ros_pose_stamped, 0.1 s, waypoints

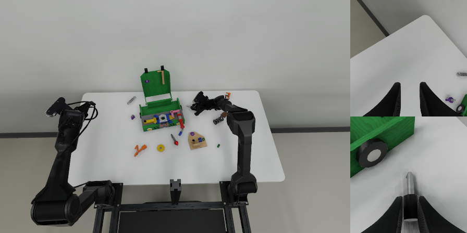R 503 -140 23, 35 59 -73, 86 -50 1, 15. L 272 394 317, 51 38 -77, 77 -60 21, 17. Camera -126 -9 991, 50 -1 -87, -2 -100 1
right_pose: {position: {x: 0.5025, y: -0.1401, z: 0.0226}, orientation: {x: -0.806, y: -0.464, z: -0.321, w: 0.181}}
right_gripper: {position: 0.0148}
left_pose: {position: {x: 0.2716, y: 0.3938, z: 0.3166}, orientation: {x: -0.831, y: -0.441, z: -0.336, w: 0.052}}
left_gripper: {position: 0.0167}

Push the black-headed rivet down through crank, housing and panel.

right_pose: {position: {x: 0.5023, y: -0.1409, z: 0.0242}, orientation: {x: -0.808, y: -0.463, z: -0.317, w: 0.178}}
right_gripper: {position: 0.0000}
left_pose: {position: {x: 0.2713, y: 0.3943, z: 0.3170}, orientation: {x: -0.832, y: -0.439, z: -0.335, w: 0.053}}
left_gripper: {position: 0.0164}
